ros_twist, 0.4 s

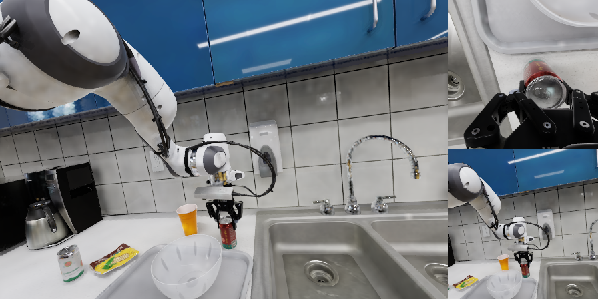R 649 -141 78, 0 1 -100, 17 98 0, 58. Camera 46 -308 430, 97 22 -11, 20 -97 -14

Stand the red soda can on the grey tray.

twist: {linear: {x: 0.008, y: 0.030, z: 0.101}, angular: {x: 0.00, y: 0.01, z: 0.08}}
gripper: {position: 0.018}
